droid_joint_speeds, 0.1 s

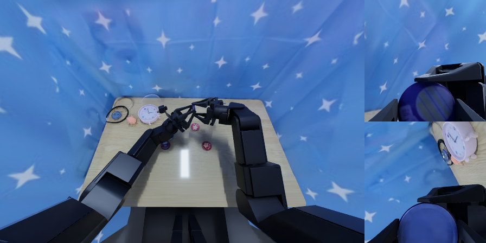R joints -9 1 4 -104 -88 -53 62, 516 -33 203, 36 89 -29, -49 -8 -87, 48. L joints 13 -8 -27 63 41 -59 20, 514 -20 201, 43 -76 49, -85 -16 50, 50. Torso joints 32. Base. Camera 218 27 613, 50 -1 -87, -1 -100 1

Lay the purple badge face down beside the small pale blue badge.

[0.00, 0.01, 0.00, 0.00, -0.02, 0.00, 0.00, 0.94, 0.00, 0.00, 0.00, 0.00, 0.00, 0.00, 0.00, 0.93, 0.000, 0.000, 0.000, 0.00]
